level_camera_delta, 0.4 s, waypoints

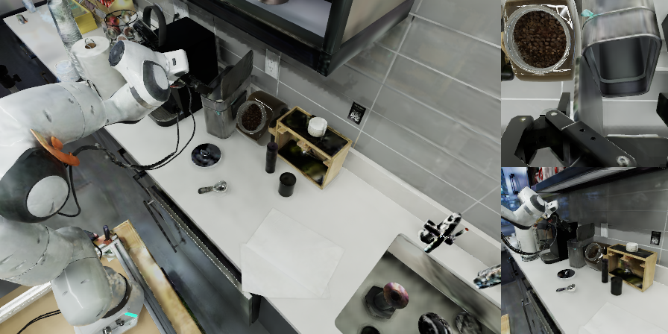R -166 650 821, 50 70 51, -72 0 70, 85. Camera 956, 0 81 58, 100 0 0

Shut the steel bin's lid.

R536496484503480498438
